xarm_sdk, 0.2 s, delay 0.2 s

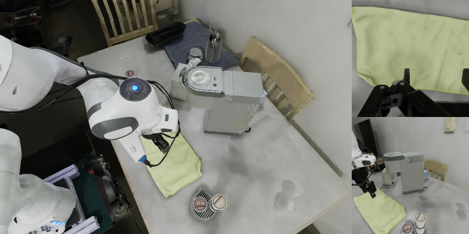R 407 -6 145, 9 3 -100, -14 99 1, 74. Camera 291 -336 888, 27 44 -86, 86 -51 0
arm.set_servo_cartesian([407.1, -6.3, 145.3, 179.3, 5.6, -171.7])
arm.set_gripper_position(708)

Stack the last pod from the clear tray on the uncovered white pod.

arm.set_servo_cartesian([440.9, 141.2, 159.5, 179.1, 1.1, -148.7])
arm.set_gripper_position(706)
